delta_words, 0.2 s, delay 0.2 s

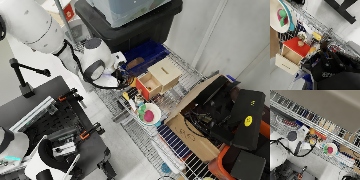R -84 779 512, 24 97 8, -93 21 31, 21. Camera 855, 0 86 51, 100 0 0

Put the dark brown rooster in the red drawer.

R right 79 up 108 near 8 tipaway 15 cw 24 tipleft 12 close 21
